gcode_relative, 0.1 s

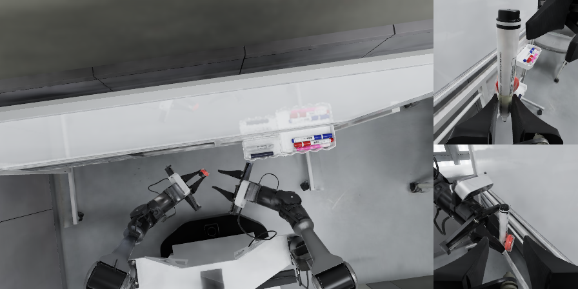R 266 -58 80, 45 85 -29, 88 -47 0, 42. L 286 0 8, 43 -81 -39, -88 -48 1, 14. Camera 301 -40 1339, 6 -2 -100, -14 -99 1

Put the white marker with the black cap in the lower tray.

T1 G91 G1 X0.0 Y0.0 Z0.0 A0.0 B0.0 C0.0 S42.4
T2 G91 G1 X0.0 Y0.0 Z0.0 A0.0 B0.0 C0.0 S0.0
